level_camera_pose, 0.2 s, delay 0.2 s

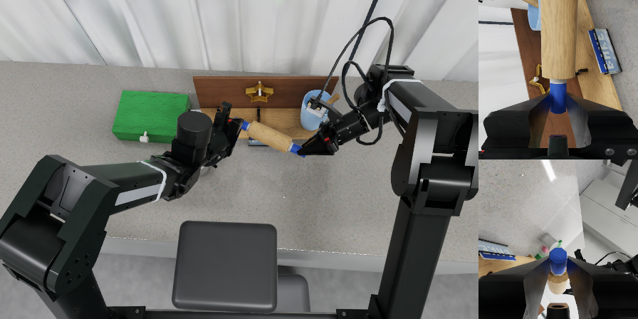R 138 646 282, -80 55 -23, -29 -70 -65, 20. L -9 639 345, 54 49 68, -25 87 -43, 20. Camera 814, -1 93 37, 100 2 0
R535661320420555477471430435020 L498660336554549568475587457020

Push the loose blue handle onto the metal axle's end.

R534661320419554477472429435005 L499660335556549566474587457006
